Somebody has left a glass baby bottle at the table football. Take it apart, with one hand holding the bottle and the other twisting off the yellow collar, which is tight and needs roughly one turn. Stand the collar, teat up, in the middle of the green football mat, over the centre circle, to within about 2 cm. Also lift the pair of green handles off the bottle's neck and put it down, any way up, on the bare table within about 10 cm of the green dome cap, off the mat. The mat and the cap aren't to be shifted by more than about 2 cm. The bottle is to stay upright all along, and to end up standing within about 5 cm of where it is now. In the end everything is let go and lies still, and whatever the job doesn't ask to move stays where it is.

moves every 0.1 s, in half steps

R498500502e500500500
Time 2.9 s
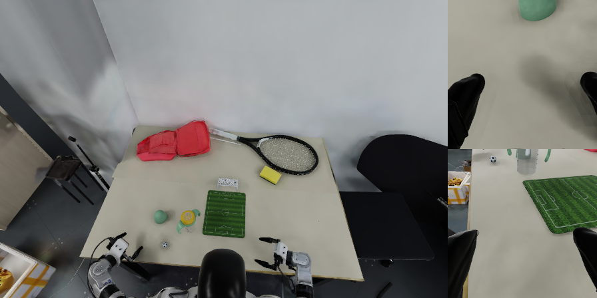C551 R540746312407522531531498595082e571729253 L409754324536551578581525446081e427720260

R492500507500502502500e498502502
R483502515502504502500e496504506
R472502524502506504500e497506510
R460502531504506504500e495506514
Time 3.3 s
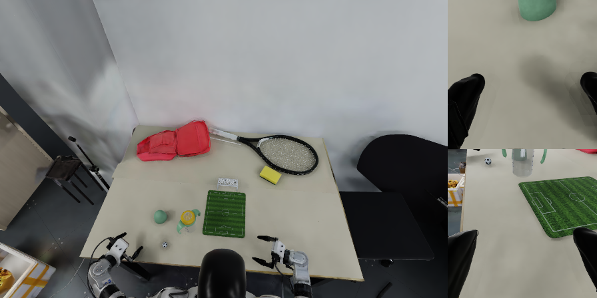C551 R537747315408521534534498594082e571730254 L409754324536551578581525446081e427720260

R451502536504508506500e493508517
R443500538505510508500e491510519
R435500539505510508500e490510521
R429500539505512510500e490510523
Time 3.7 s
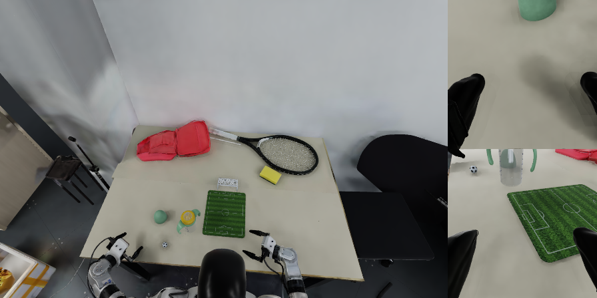C551 R528747322410517541541497591082e569731258 L409754324536551578581525446081e427720260

R423498538505512510500e488510525
R418496534503512510500e488510525
R414490528503512512500e486510527
R413492522501514512500e486510525
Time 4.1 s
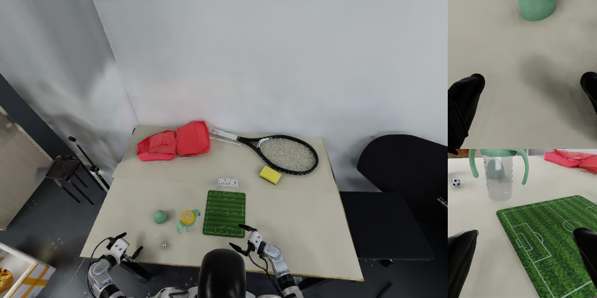C551 R515747328414512549549497587082e567733262 L409754324536551578581525446081e427720260

R413492516501514510500e484508525
R417490510501514510500e484508527
R418490504501512508500e484506527
R422490498501512508500e484506527
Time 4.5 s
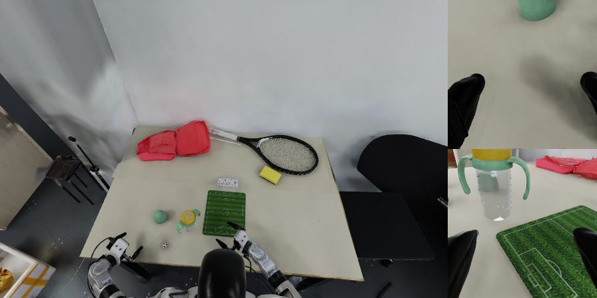C551 R502746331418508557557498582082e565734266 L409754324536551578581525446081e427720260

R427488493500510506500e484504527
R433490487498510506500e484504525
R441490482498510506500e486502523
R444494478498508504500e486502521
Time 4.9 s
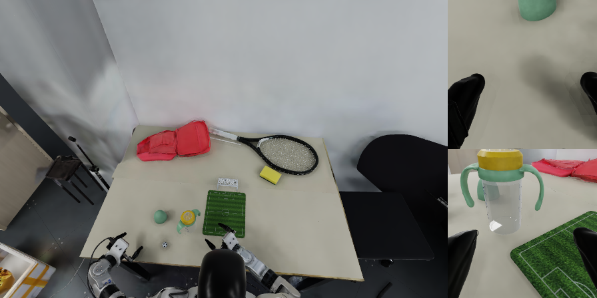C551 R492745330423507564564499577082e563734271 L409754324536551578581525446081e427720260

R452494477498506504500e485502519
R458492479500506502500e487502519
R466492480500506502500e489500517
R472492480e491500513
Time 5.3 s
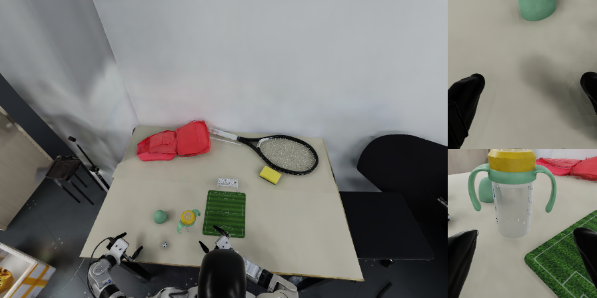C551 R487746328427508568568499573082e561734273 L409754324536551578581525446081e427720260

R477494482e493500509
R481492487500500502500e494500506
R485488493e494500506
R490488495
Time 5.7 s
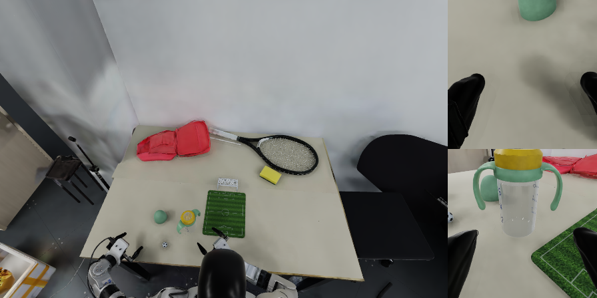C551 R486746326428509569569500572082e561734274 L409754324536551578581525446081e427720260

R492490497
R492490497
R492490497
R494492496
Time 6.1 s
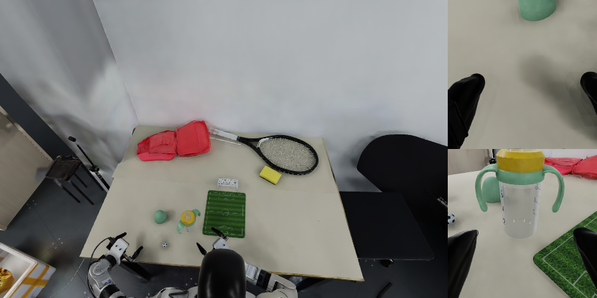C551 R485745326427508568568500573082e560734274 L409754324536551578581525446081e427720260

R496494498
hold
hold
hold
hold
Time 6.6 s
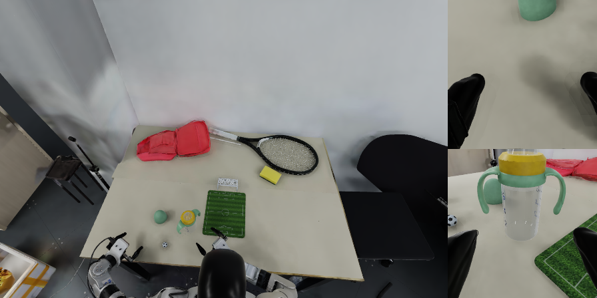C551 R484745326427507568568500573082e560735275 L409754324536551578581525446081e427720260

R485510513500500500489 L512472501496510498500
R470522526500500500489 L524446500490522497500
R468530532500502500494 L530434502490524495500
R468534532 L535428509492526495500
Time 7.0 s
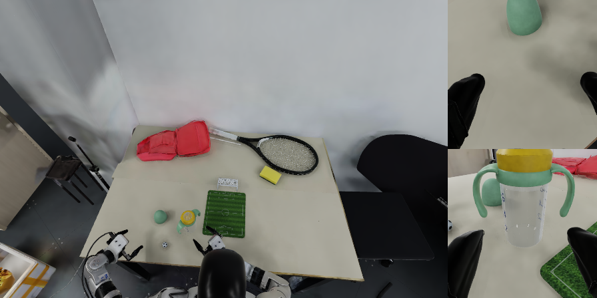C551 R479748330427507568569502573072e554736277 L413746324545555570574521436081e425715260

R464532535 L543428507490526495500
R468530530 L537434507490524495500
R472532534 L547444509487528493500
R467526537 L553448512485532493500
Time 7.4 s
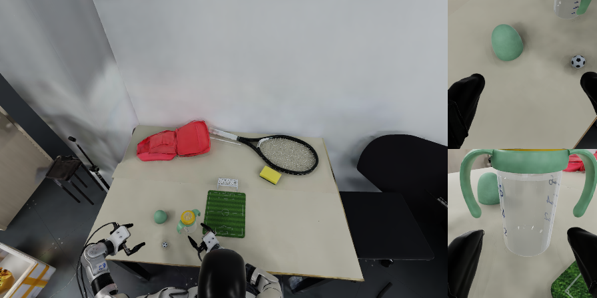C551 R472752335427507568569502573072e546737280 L420735326557559557562514423081e423709263

R473522538 L561458512483534493500e493452537
R480514530 L555466510486530495500e497454534
R490512523 L547478509485524493500
R491502513 L529486506493514492500
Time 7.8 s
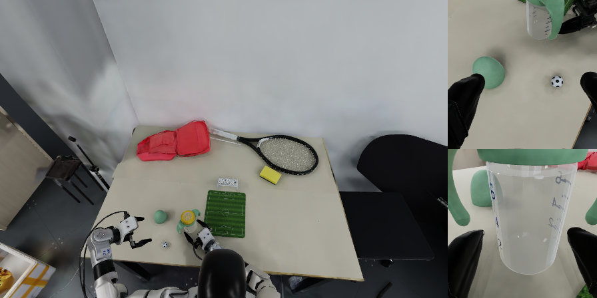C551 R468755339428507569569501572072e539737283 L430729328568561541547507412081e422702269

R493500511 L520492503492510495500
R493500511 L518490503494510496500
R491498509 L521484507494510498500e501476518
R495500508 L514488505494508500500e501476514
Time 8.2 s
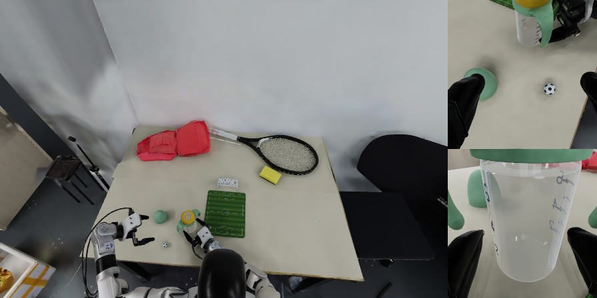C551 R467755341428508569569501572072e536736283 L433728328571562533541502409081e423701272

R494498506 L514486505496506498500
R492498507 L515490507498506496500
R493498509 L512490505498506498500
R493498509 L511488507498506500500
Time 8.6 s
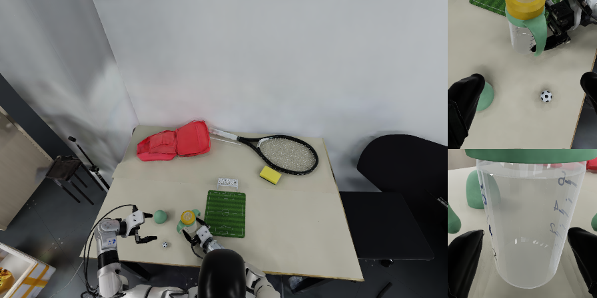C551 R466756342428508569569501572072e535736284 L437726329574562528536500407081e423699274

R494498504 L504494504
L500494502
L496496502
R498496500 L496492504
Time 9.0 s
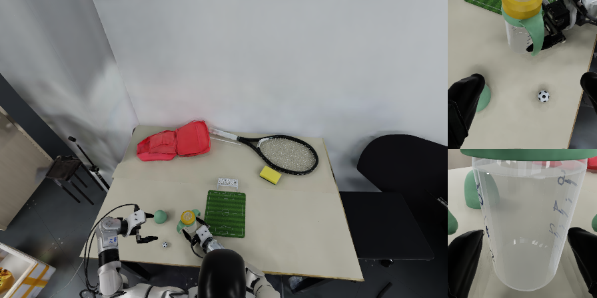C551 R466756342428508569569501572072e534736284 L437727329574563526534498406081e423698275

R498496500 L496492504
L496490504
L498492504
L498494502
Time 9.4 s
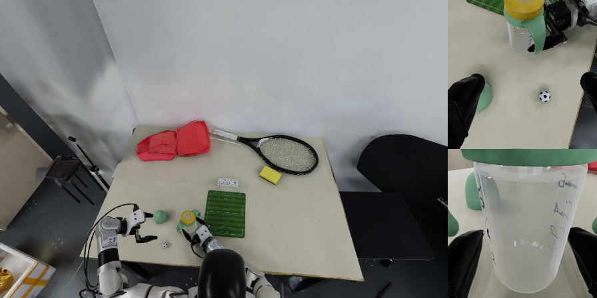C551 R466755343428507569569501572072e534736284 L437726329574562526535498406081e423698275

hold
hold
hold
hold
R500500500500500500460
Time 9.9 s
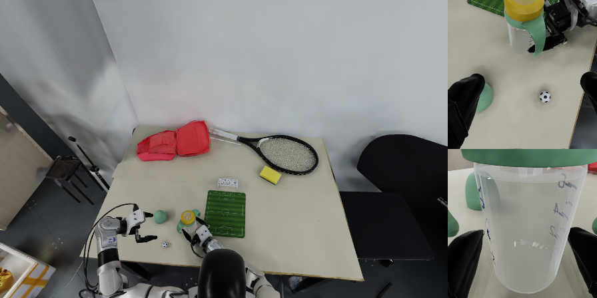C551 R466755343428507569569501572065e534736284 L437726329574562527535499406081e423697275

R500500500500500500460
R500500500500500500460
R500500500500500500460
R500500500500500500460
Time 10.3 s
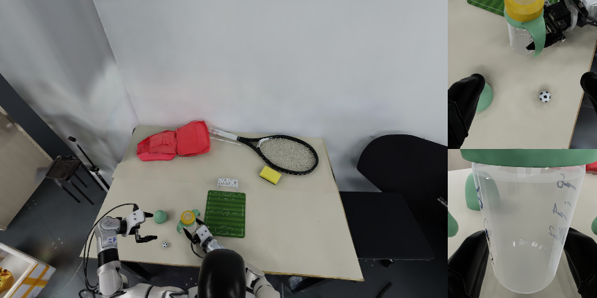C551 R466755343428507569569501572059e535736284 L437726329574562527535499406081e423697275

R510488495500494500490 L530498500500512502500
R521476490500488500490 L560496502500526504500
R517468487500486502490 L568496501500528504500
R529476480498478504490 L570502497498530506500
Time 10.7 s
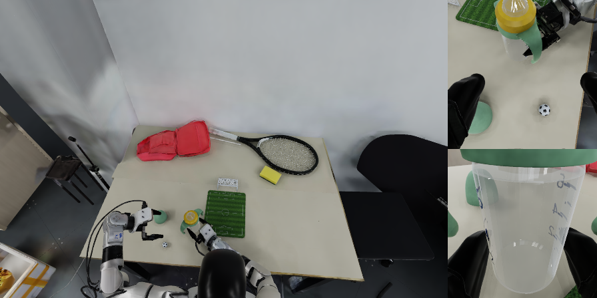C551 R470753342424509564564498577059e541735285 L445724330576563519523501403081e424697277

R540482469498468506490 L574506495497532508500
R544488473498470506490 L568504497499530508500
R552490476499470508490 L570508497497530508500e510498531
R550478474501466510490 L574506497497532508500e515498537
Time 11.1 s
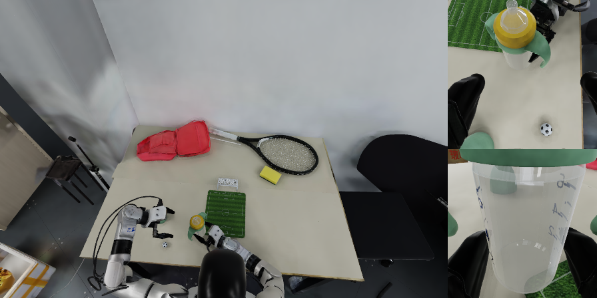C551 R478754336413510547548500588059e550734284 L458722330575565505504503400081e425698281

R549478478501470510490 L568504497496530506500
R557486484501474508490 L568512493492530507500
R559486480501470508490 L572508495495532510500
R557486484501474508490 L568502497499530508500
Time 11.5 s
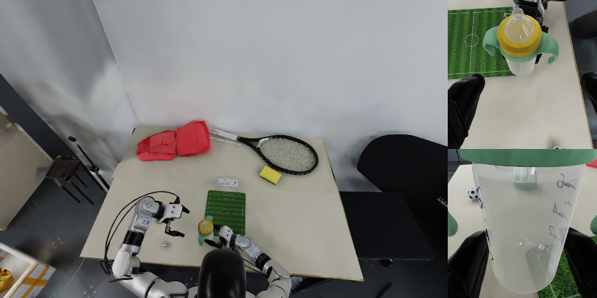C551 R487753331405509528529501596059e556731284 L471722330573567491486503401081e429698289

R563488489498474506490 L568506495497530510500
R565484485500470506490 L574506497497532510500
R561486489502474506490 L568502497499530508500
R566486491502476506490 L566506497497530508500
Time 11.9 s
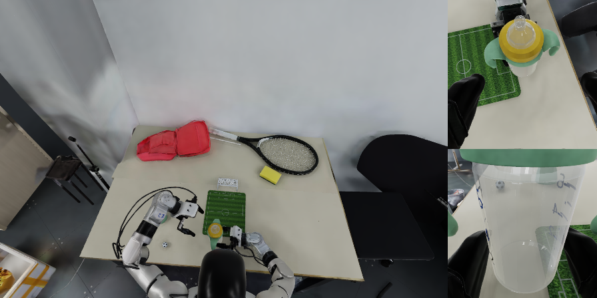C551 R497753326401508509509503600059e559729285 L483721330568570478468501405081e435696297

R562486491502476506490 L564504497499530508500
R562488493502478504490 L568500497499530508500
R544490501502488504490 L542504497498518506500
R525490506 L534504499500516504500
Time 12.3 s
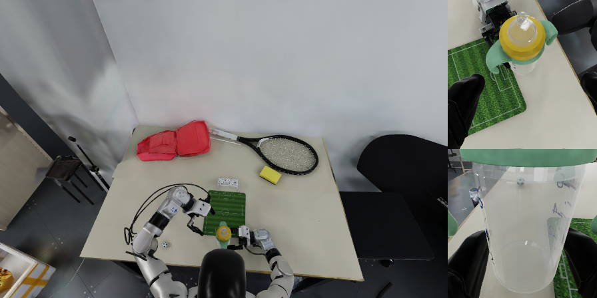C551 R504753323400507495495503600059e558728286 L491721330562572469455500410081e441693302

R511490511 L534500499500514502500
R507488514502506504490 L540494499502518502500
R507488514502506504490 L532496500502514504500
R507488514502506504490 L528496500502512504500
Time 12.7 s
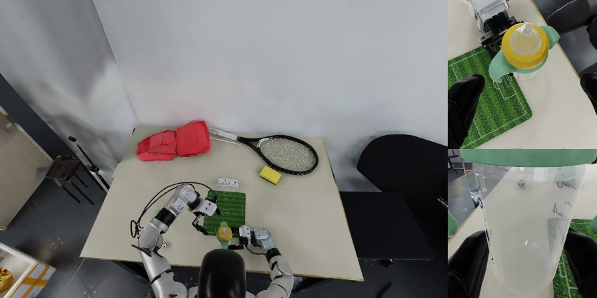C551 R505752324400506495495502600059e558728287 L496721330558573464449499414081e446691305

R507492510 L524496500500510502500
R505496508 L524496498502510502500
R502498504 L522496498502510502500
L524496498502510502500
